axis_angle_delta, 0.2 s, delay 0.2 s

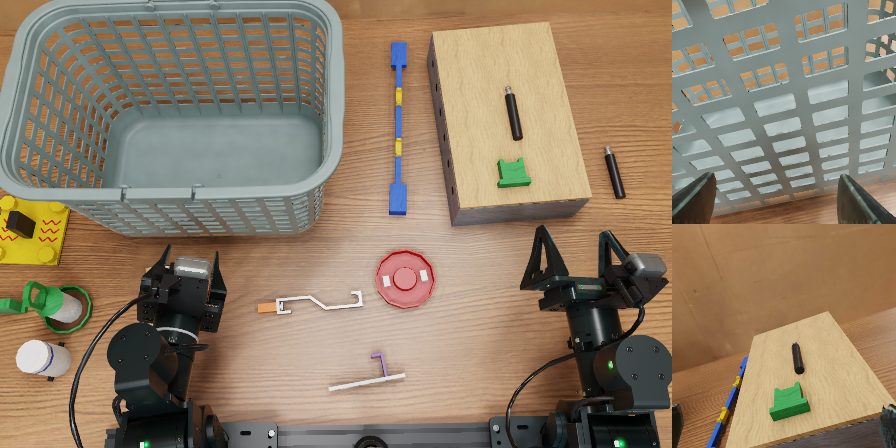R 244 -246 203, 100 3 -2, 2 -94 -33, 94. L 242 251 167, 97 -5 -25, -12 -96 -26, 57. Camera 21 35 895, 34 3 -94, -2 -100 -4

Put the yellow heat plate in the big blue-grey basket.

left position: 0.4 9.5 3.0; rotation: -0.12 0.86 0.50 26.6; gripper: 5.6
